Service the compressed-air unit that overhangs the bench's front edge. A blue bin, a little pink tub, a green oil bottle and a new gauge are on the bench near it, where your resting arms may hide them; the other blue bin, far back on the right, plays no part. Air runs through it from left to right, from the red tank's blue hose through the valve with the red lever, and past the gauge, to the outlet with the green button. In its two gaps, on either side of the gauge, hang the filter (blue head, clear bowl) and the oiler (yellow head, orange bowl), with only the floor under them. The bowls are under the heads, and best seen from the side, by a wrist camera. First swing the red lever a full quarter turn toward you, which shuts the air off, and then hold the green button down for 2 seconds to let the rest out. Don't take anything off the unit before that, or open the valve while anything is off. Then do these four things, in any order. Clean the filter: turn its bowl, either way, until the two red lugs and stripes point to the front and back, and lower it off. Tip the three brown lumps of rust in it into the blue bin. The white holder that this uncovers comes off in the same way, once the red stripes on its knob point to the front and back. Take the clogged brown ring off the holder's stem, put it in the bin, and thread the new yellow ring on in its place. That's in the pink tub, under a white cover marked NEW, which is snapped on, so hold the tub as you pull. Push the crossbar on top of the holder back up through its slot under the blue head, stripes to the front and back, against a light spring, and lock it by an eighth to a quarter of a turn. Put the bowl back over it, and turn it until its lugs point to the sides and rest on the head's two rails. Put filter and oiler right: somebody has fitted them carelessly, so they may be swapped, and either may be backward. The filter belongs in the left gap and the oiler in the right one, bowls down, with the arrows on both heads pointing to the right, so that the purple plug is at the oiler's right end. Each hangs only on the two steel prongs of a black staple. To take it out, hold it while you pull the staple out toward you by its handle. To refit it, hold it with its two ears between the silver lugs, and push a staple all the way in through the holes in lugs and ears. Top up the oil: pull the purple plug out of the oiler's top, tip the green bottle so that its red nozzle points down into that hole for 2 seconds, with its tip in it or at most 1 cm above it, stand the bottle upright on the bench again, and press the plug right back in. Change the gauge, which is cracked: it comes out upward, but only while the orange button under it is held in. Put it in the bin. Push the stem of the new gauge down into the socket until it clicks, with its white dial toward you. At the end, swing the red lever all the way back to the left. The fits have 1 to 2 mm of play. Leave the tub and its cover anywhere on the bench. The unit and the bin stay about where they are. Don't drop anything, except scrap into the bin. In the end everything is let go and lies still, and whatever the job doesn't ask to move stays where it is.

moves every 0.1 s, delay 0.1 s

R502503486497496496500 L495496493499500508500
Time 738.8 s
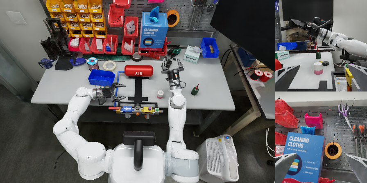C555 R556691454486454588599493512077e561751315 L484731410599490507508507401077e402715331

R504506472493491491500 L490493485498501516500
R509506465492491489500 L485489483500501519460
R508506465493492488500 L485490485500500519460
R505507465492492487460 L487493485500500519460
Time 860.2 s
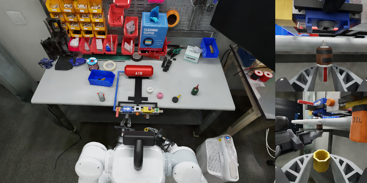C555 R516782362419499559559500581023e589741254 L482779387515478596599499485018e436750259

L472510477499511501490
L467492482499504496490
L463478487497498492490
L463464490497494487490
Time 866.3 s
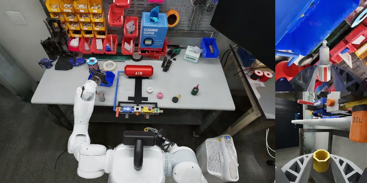C555 R516782362419499559559500581023e589741254 L439731458521541589442432545018e415738321

L490504498508520549490
L490501499509520549490
L491500500509521549490
L491499501509521549490
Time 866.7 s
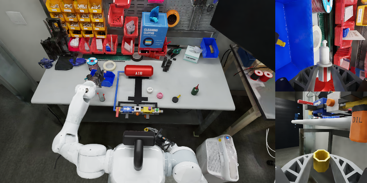C555 R516782362419499559559500581023e589741254 L439732458521542588517409539018e401726318

L491497501509520548490
L492497501509521548490
L494496501505512527490
L494496501502501506490
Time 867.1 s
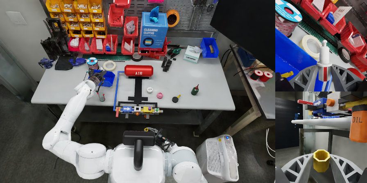C555 R516782362419499559559500581023e589741254 L438732458520543588578438512018e394716317

L498499500
L500502499
L500502500
hold
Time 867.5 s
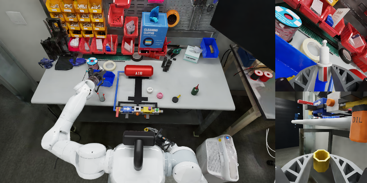C555 R516782362419499559559500581023e589741254 L437731458519542589579440511018e393715316

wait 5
L504498486504501504490
L508495472508502507490
L508497464509503509490
L506500464509503510490
L506502464509503510490
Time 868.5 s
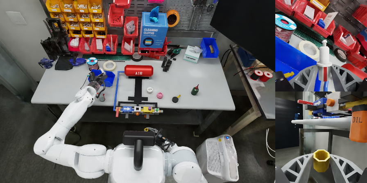C555 R516782362419499559559500581023e589741254 L440728448518531593584446502018e388710307

L507502463508503510490
L507505463507503510490
L507505463507503511490
L507509463506503512490
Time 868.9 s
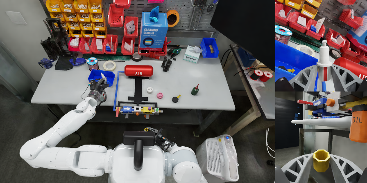C555 R516782362419499559559500581023e589741254 L443726434518518597590456491018e383697298

L508510463506503512490
L508511464505503511490
L507512464504503511490
L506513465504503511490
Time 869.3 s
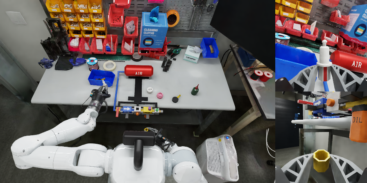C555 R516782362419499559559500581023e589741254 L446728420520510597594472483018e382682295

L506514466504504511490
L506516466503504510490
L505516466502504509490e501491498
L505517467502504508490e501494497
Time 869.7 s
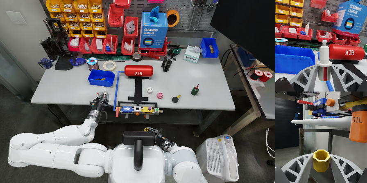C555 R516782362419499559559500581023e589741254 L448733405525506597596487476018e383674296

L504511471503504508490
L505517470501505508490
L505519469500505507490
L505519470500506506490
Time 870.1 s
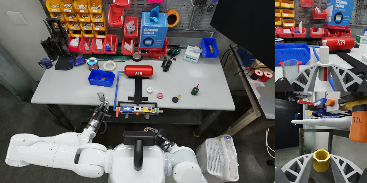C555 R516782362419499559559500581023e589741254 L450739392531506595595499469018e383672295

L505520471500507506490
L505521472499507505490e499505495
L507521472499507504490e498507494
L510516476501508502490
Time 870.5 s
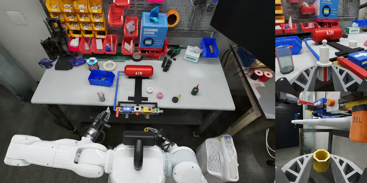C555 R516782362419499559559500581023e589741254 L453748379541509591591507459018e383673295

L511519477501509501490
L513523476500510501490
L514523477500510499490
L517523479501510498490
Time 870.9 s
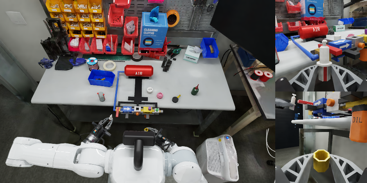C555 R516782362419499559559500581023e589741255 L458755369553508584584509446018e382678294

L519524481501510497490
R493494497498494496490 L521524484502510496490
R486488493497488492490 L522524487502510495490
R483481492498485491490 L524523491502510494490
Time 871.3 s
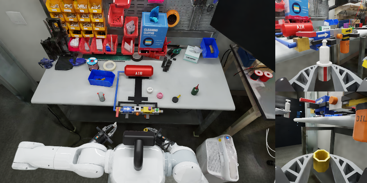C555 R514782361416504554554500584023e592739256 L466765361566505575574508434018e382691292

R483481493498485491490 L524523494503509493490
R483481494498486491490 L525522499504508492490
R482481494498486492490 L525525498503507492490
R481481492498485492490 L523531494501505491490
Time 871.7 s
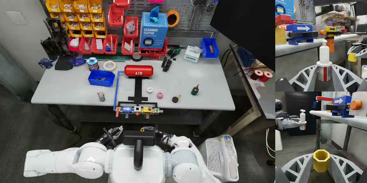C555 R507776358408518536536499593023e600736263 L476773359577495563563507423018e386709287

R481482493498485492490 L525531496501504490490
R477483494499486492490 L526524503502504490490
R474485495499488493490 L525521506503504491490
R482490497500492496490 L515510508503501494490e537536491
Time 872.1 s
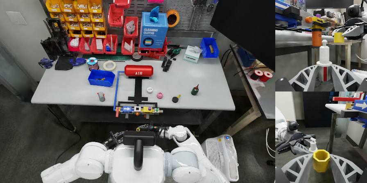C555 R499770355406531516517500599023e603737273 L486786356583485554555502416018e399732275

R483495499500496499490 L505501509501498496490
R481501499500498499490 L501499503
R480500498500498499490
R488499499 Le512506488
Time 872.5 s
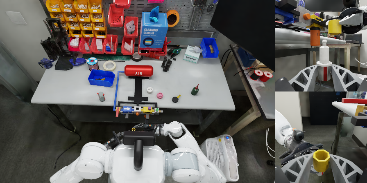C555 R491769354406534510511500599023e601740279 L489787357582481554555500416018e407740273

R490499500 Le515507485
R490502501
R490502500
R492502500
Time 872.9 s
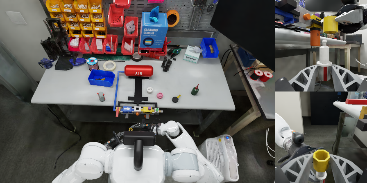C555 R487769354406534509510500600023e599742281 L489787358582480554555500417018e410741270

R492502500 Le515506487
R492502500 Le518507485
R493502501
R495502501
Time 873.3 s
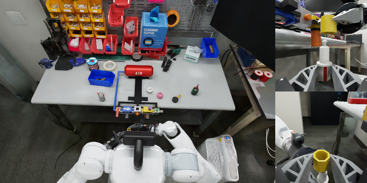C555 R484769354406534509510500600023e597743282 L489787358582480554555500417018e413743268

R497501501
Le510504492
Le509503493
hold
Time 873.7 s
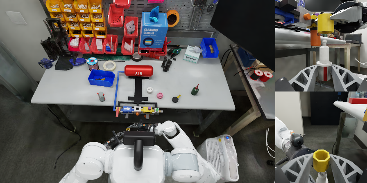C555 R483769355406534509510500600023e596744283 L489787358582481554555501416018e415743267

hold
hold
R501503501
R501506502
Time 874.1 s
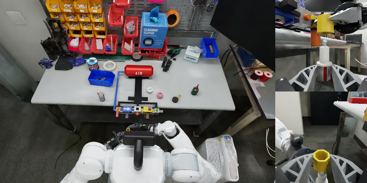C555 R483770355406534509510500599023e596744283 L489787358582480554555500416018e415744266

R501509501
R500511500
R500513500
R500513499
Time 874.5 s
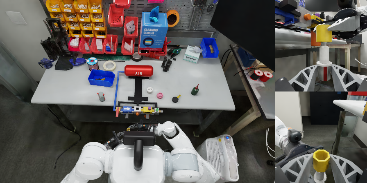C555 R483773356406534510510500599023e595744283 L489787358582481554555500416018e416744266

R500511499
R500506499
R501505499
R501506499
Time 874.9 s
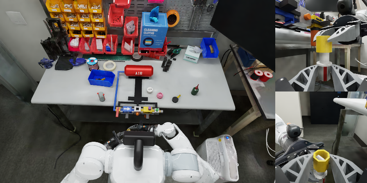C555 R483777356406534510510500599023e595745283 L489787358582481554555500416018e416744266

R500509499
R500509500
R500508500
R500504499
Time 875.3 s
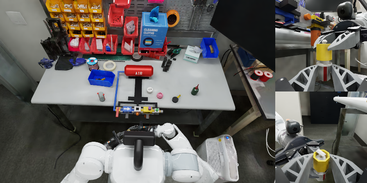C555 R483780356406534510510500599023e594745282 L489787358582481554555500416018e416744266

hold
hold
hold
R500500499500499500524
R501500499500500500524
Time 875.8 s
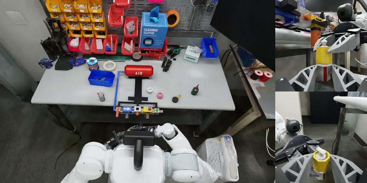C555 R483781355406534509510500599025e594745282 L489787358582481554555500416018e416744266

R501500500500500500519
R500499500 Le512504493
R514494500 Le515505491
R527490499
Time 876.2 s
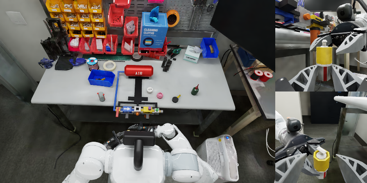C555 R484780355406534509510500600045e595745282 L488787358582481553555501416018e417744265

R534492501501503502500 L495498512499499501490
R534494502501506504500 L488495526
R531502504502512506500 L486491533500498502490e507508509
R527506507503515508500 L486492535500496502490e510508508
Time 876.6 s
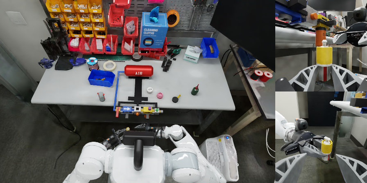C555 R497777356406529516516498599045e600740276 L486786364581483555556500417018e418745266

R524510505501516510500 L491490533501491501490
R524511508501517510500e488501468 L494490533501487501490
R524511507501517510500 L498490527500484500490
R525510508502517510500 L501492522500482499490
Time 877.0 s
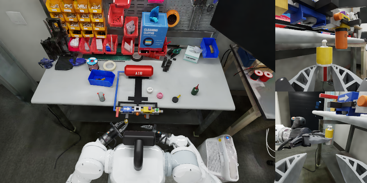C555 R506779359409514538538497592045e598738263 L483783378573484567568502427018e422747266

R524511507502515509500 L503494517500482499490
R520510506501513507500 L502495513499485499490
R516508505501511506500 L500496510499488499490
R509504502500506503500 L498496509499488499490
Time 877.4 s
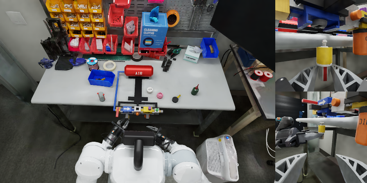C555 R515782361417501556556499583045e592739256 L485780385556483581583502444018e433749259

R504503501 L498497508499488500490
R502500501 L498498507499489500490
L497500506499491500490
L496500505499487500490
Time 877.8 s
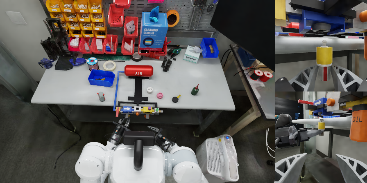C555 R516782361419500558558500581045e591740255 L486778388543482589590501457018e444749255

L495499504499482500490
L496499501498480499490
L496500500498480499490
L496502499498488499490
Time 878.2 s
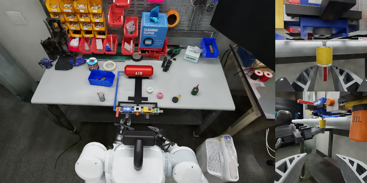C555 R516782362419500559559500581045e591740255 L485775390520482596598502480018e458748251

L497506500497496499490
L495508500
L495507500
L495507500
